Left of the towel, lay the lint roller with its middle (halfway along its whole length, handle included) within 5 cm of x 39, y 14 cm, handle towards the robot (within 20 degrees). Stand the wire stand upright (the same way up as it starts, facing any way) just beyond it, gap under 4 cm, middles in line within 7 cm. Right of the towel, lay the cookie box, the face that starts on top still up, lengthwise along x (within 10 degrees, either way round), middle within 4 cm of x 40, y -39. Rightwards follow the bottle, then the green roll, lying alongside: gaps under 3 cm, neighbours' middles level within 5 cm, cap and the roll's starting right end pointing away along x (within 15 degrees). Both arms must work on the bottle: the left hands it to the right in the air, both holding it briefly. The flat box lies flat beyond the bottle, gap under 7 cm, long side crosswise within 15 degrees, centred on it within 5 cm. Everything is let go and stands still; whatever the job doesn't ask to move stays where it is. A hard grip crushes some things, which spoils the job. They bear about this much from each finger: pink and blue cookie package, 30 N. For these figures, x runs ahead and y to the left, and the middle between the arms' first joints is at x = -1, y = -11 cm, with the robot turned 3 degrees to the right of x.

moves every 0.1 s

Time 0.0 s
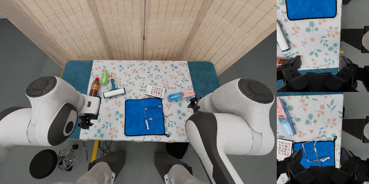C567 R562640275499600500497500400085e560556156 L439643277499600497496497400085e435554162

R513500500 L497506512500494499500
R527500500 L495513524500489498500
R547500501 L492523541500483497500
R555500502 L491527550500478497500
R560500503 L489528555499477496500
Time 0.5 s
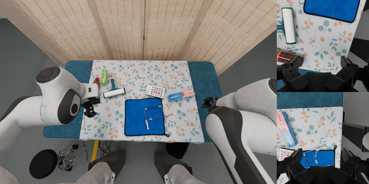C567 R582640275499600501497501400085e560555159 L435653294504600498526497404085e436549182

R561500503 L489528556499476496500
R562500502 L489528557499475496500
R563500502 L490529557498475496500
R563500502 L490529557497475496500
R562500503 L488529558498476496500
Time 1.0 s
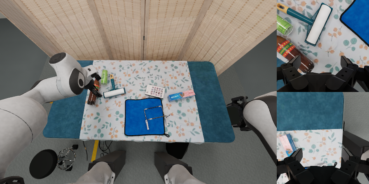C567 R615640276499600501497501400085e563550171 L428669323512599499568491427085e433551219

R562500503499500499500 L489528557498476496500
R562500502 L489528556497475495500
R557500502 L489529557496475495500
R553500502 L489529557495476495500
R538500503 L489529556495477495500
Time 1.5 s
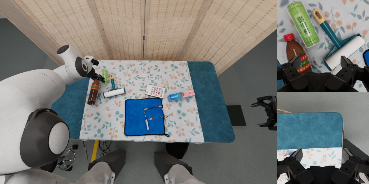C567 R645640276500600500497500400085e570548186 L422685353521598501592481467085e429568248

R527500502 L489528557495476495500
R510500501 L489526552495478496500
R503499500 L491524548495481496500
L494516536496486497500
L494512527497490497500
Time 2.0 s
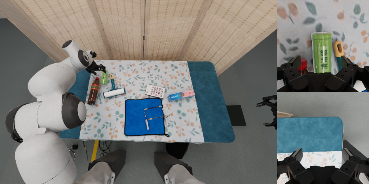C567 R650640277500600500497500400085e571548191 L417697376527596502596473503085e425590266

L497504512498495498500
L499501504
hold
hold
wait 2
L505508498500501500495
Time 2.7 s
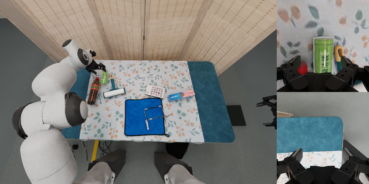C567 R650640277500600500497500400085e571548191 L417698378528596501596472505084e425594268

L510516496500501500495
L511523498
L508524501
L504518502
L503513502
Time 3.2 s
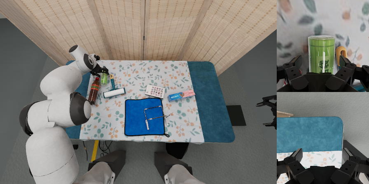C567 R650640277500600500497500400085e571548191 L421709376528596501596472505080e426597270

L503506502500500500460
L501503502500500500460
L500500502501500500460
L500500501500500500460
L500488500500500500460
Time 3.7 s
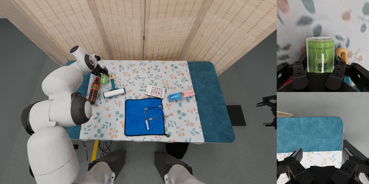C567 R650640277500600500497500400085e571548191 L421709377528596501596472505052e426597270

L500476500500500500460
L500459500500500500460
L500453499500500500460
L500464499
L500476499
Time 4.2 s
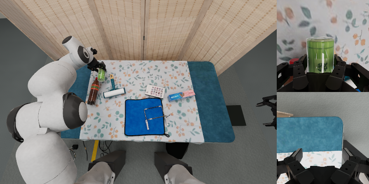C567 R650640277500600500497500400085e571548191 L421691377528596501596472504052e427589266

L500492500
L500497500
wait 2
L500498501
L500498501
hold
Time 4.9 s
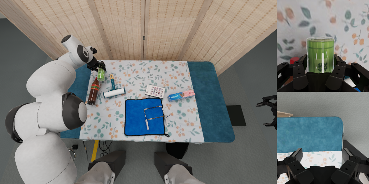C567 R650640277500600500497500400085e571548191 L421690377528596501596472505052e427588265

hold
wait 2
L507490497
L513481493
L534485483
L548496475
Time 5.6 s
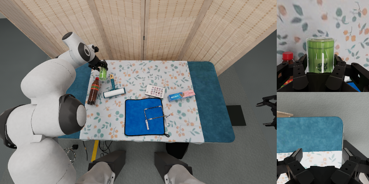C567 R650640277500600500497500400085e571548191 L431684373528596500596472504052e430581261

L559507471
L559505472
L555500472
L555500472
L557502472
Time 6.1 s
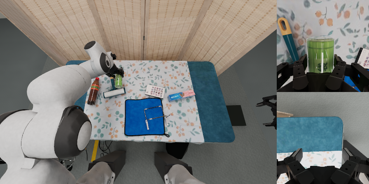C567 R650640277500600500497500400085e571548191 L462685358528596500596472504052e441570252

L558503472
L557502472
L556501472
L557501473
L557501473
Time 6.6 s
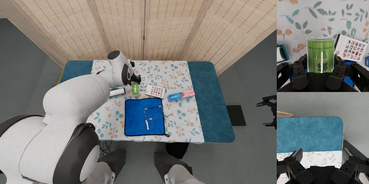C567 R650640277500600500497500400085e571548191 L494686343528596501596472504052e451566244

L557501473
L556501473500501500490
L556502473
L556502474
L556503474
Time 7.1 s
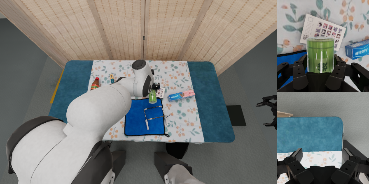C567 R650640277500600500497500400085e571548191 L525687328528596500596472503052e460565240

L557503474
L557502475
L558502475
L558502475
L558502475
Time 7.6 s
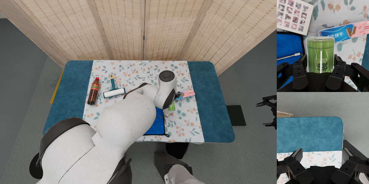C567 R650640277500600500497500400085e571548191 L556687313527596500596473503052e472569237

L558502476
L558502475
L558503475
L557502475
L558502476
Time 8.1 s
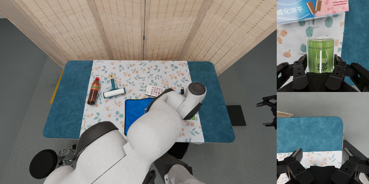C567 R650640277500600500497500400085e571548191 L587688298528596500596472503052e485577234

L558503476
L543523483
L527543491
L508548501
L504537504
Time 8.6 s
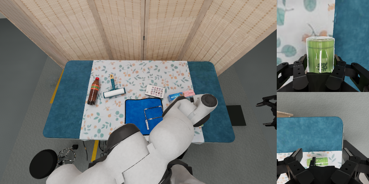C567 R650640277500600500497500400085e571548191 L602705291527596500596473504052e497592234

L503517501
L503511500
L502506500
L502503500
L502500500500501499523
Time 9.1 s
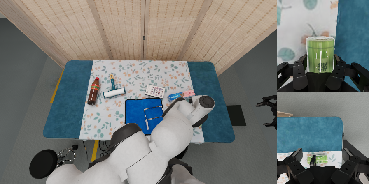C567 R650640277500600500497500400085e571548191 L603709291527596501596473503052e498595235

L501501500500501499523
L501501500500500500523
L501501499500500500517
L500502499500500500508
hold
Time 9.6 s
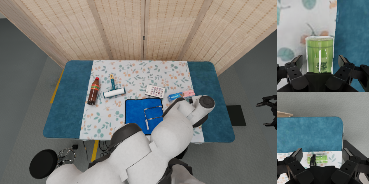C567 R650640277500600500497500400085e571548191 L603709291527596501596473503075e498595235

hold
hold
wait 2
L496487500
L491474500
L471465505
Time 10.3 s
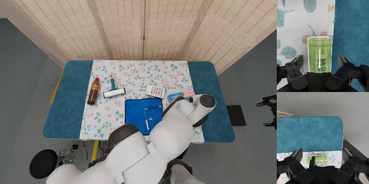C567 R650640277500600500497500400085e571548191 L601702291528596501596472503074e495590234

L454467509499501502500
L439483514500501503500
L438493514
L438500513500501502500
L438499515500501502500
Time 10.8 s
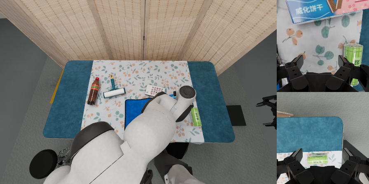C567 R650640277500600500497500400085e571548191 L569696299523597501597477501074e481573234

L439496516500501503500
L439496516
L438498515500501502500
L438498516500501502500
L439497515500501503500
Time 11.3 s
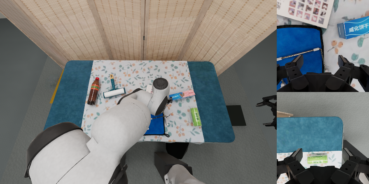C567 R650640277500600500497500400085e571548191 L536694309519598501598481500074e467564234

L440497515
L439497515500501503505
L438498516500501503505
L439497515499501503500
L439497516499501502500
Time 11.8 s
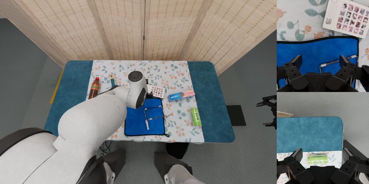C567 R650640277500600500497500400085e571548191 L503693318514599500599486499079e457560233

L438497516500501503500
L439498516500501503500
L440498515500501503500
L439497517500501502500
L438497516500501503500
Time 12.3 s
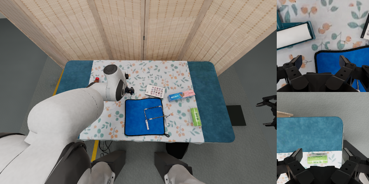C567 R650640277500600500497500400085e571548191 L469693327510600501600490497079e448559235

L439497516499502503500
L440497517499502503500
L440498518
L439499518500501503500
L440499517500501503500
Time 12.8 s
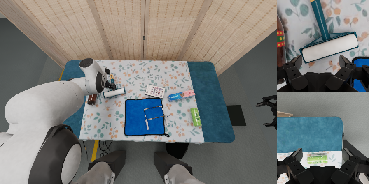C567 R650640277500600500497500400085e571548191 L436691335505600501600495495079e441561239

L440498518499501503505
L440498518499501503505
L443501518
L449504515499501502500
L468511510
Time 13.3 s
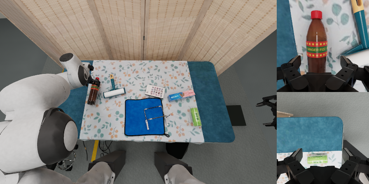C567 R650640277500600500497500400085e571548191 L406692343500600500600500494084e434566247

L483515507
L498511503
L500503502
L500497500
L500498500
